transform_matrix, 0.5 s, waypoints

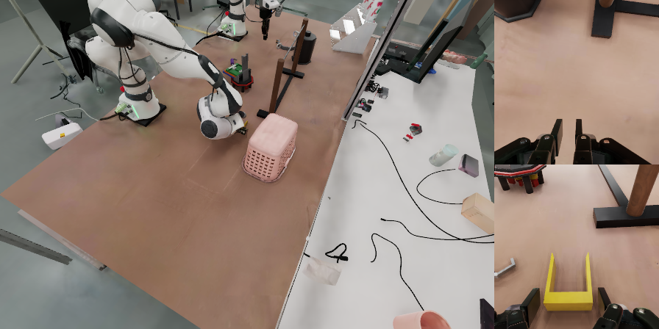R 487 -385 17, -2 77 -64, 100 2 0, 70. L 331 279 172, 12 -1 -99, 20 -98 3, 18. Camera 861 -1149 871, -22 54 -81, 89 44 6
right matrix: -0.014 1.000 -0.020 0.487 0.638 0.025 0.770 -0.385 0.770 -0.002 -0.638 0.017; gripper: 0.070
left matrix: 0.972 0.201 0.124 0.331 0.203 -0.979 -0.009 0.279 0.120 0.034 -0.992 0.172; gripper: 0.018

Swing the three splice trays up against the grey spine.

right matrix: -0.014 1.000 -0.019 0.488 0.637 0.024 0.770 -0.396 0.771 -0.001 -0.637 0.044
left matrix: 0.986 0.071 0.151 0.312 0.067 -0.997 0.031 0.248 0.153 -0.021 -0.988 0.160; gripper: 0.000
